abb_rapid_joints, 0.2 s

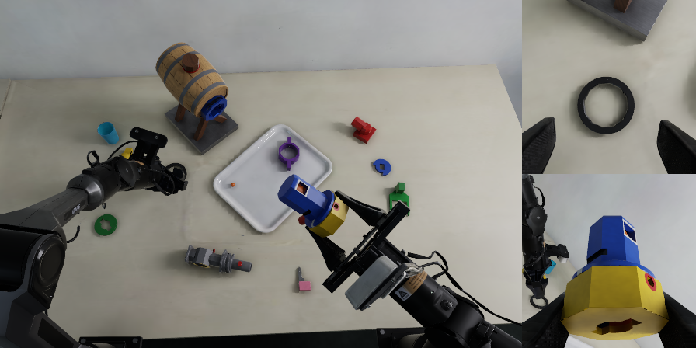R joints 48 41 -17 9 -21 -42, 192 -107 325, 71 70 5, 56 -61 55, 62. L joints -8 107 -54 -29 15 39, 400 213 66, 47 -18 -86, -37 -93 -1, 79. Camera 2 -4 857, 44 -1 -90, -3 -100 0
T_ROB_R: MoveAbsJ [47.8,41.1,-16.6,9.3,-21.0,-41.7], vmax, fine, tool0;
T_ROB_R: g_MoveTo 61.8;
T_ROB_L: MoveAbsJ [-7.8,107.5,-53.9,-29.3,15.4,39.2], vmax, fine, tool0;
T_ROB_L: g_MoveTo 78.8;

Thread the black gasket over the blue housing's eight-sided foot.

T_ROB_R: g_MoveTo 49.5;
T_ROB_L: MoveAbsJ [-7.6,107.9,-54.2,-28.8,16.2,39.1], vmax, fine, tool0;
T_ROB_L: g_MoveTo 79.7;
